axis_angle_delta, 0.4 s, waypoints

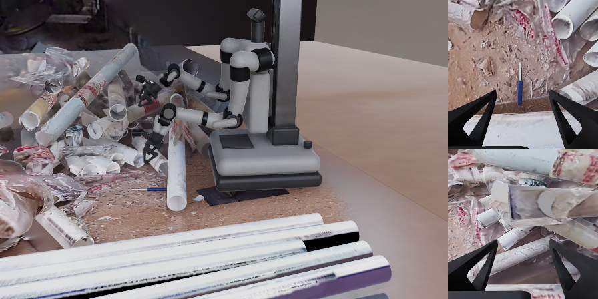R 592 -277 349, 74 -12 -66, 2 -98 21, 89. L 548 85 174, 44 -12 -89, -9 -99 9, 89. Base. Camera 406 2010 901, -10 -93 -34, -99 11 0

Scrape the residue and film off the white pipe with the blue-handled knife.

right position: 0.0 0.0 0.0; rotation: -0.18 0.42 -0.89 0.1
left position: -0.1 0.0 -0.1; rotation: 0.43 0.84 -0.34 0.2; gripper: 9.0
base: 0.0 0.0 0.0
